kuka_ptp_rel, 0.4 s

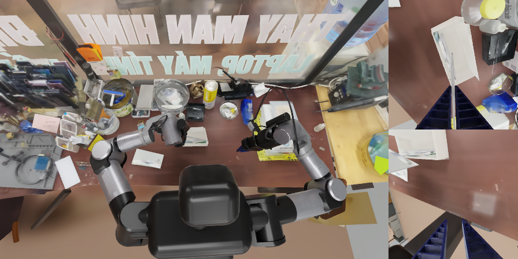R joints -18 -74 4 -115 -105 85 -59, 279 -230 204, 1 53 -85, 1 -85 -53, 24. L joints -74 46 -52 -111 73 91 -62, 373 41 201, 19 -12 -97, 94 -27 22, 8. Camera 58 11 1262, 31 -2 -95, -6 -100 0

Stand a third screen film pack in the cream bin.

R: PTP_REL {A1 0.10, A2 -0.07, A3 0.04, A4 0.04, A5 0.11, A6 0.07, A7 0.00}
L: PTP_REL {A1 -3.66, A2 -4.10, A3 -1.10, A4 7.02, A5 1.25, A6 6.30, A7 -11.66}
L: GRIP(0.0)
